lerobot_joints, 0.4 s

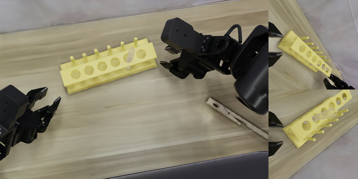R joints -10 -32 43 -98 -4 43 30, 413 -100 68, 30 48 -82, 87 -48 4, 29. L joints 26 34 -10 -110 8 22 -26, 350 188 98, 55 -55 -63, -71 -70 -1, 31. Camera 161 23 941, 21 -3 -98, -15 -99 0
{"right_j1.pos": -10.1, "right_j2.pos": -32.4, "right_j3.pos": 42.6, "right_j4.pos": -98.2, "right_j5.pos": -4.5, "right_j6.pos": 43.2, "right_j7.pos": 30.1, "right_grip.pos": 27, "left_j1.pos": 25.9, "left_j2.pos": 33.8, "left_j3.pos": -10.1, "left_j4.pos": -109.6, "left_j5.pos": 7.9, "left_j6.pos": 22.2, "left_j7.pos": -26.5, "left_grip.pos": 29}

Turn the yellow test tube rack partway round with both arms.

{"right_j1.pos": -4.1, "right_j2.pos": -31.8, "right_j3.pos": 38.2, "right_j4.pos": -97.4, "right_j5.pos": -7.4, "right_j6.pos": 34.0, "right_j7.pos": 26.4, "right_grip.pos": 28, "left_j1.pos": 18.5, "left_j2.pos": 34.6, "left_j3.pos": -14.8, "left_j4.pos": -101.9, "left_j5.pos": 6.1, "left_j6.pos": 19.2, "left_j7.pos": -31.7, "left_grip.pos": 28}
